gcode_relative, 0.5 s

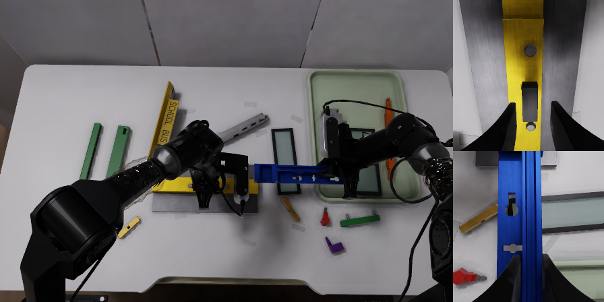R 320 -216 111, 1 49 -87, 100 -1 1, 14. L 295 42 81, -1 -1 -100, -100 0 1, 26. Camera 32 2 929, 37 0 -93, 2 -100 1

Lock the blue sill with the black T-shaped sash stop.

T1 G91 G1 X-0.4 Y0.0 Z-1.3 A0.0 B0.2 C0.2 S0.0
T2 G91 G1 X0.3 Y-0.4 Z-9.6 A0.0 B0.0 C0.0 S25.1
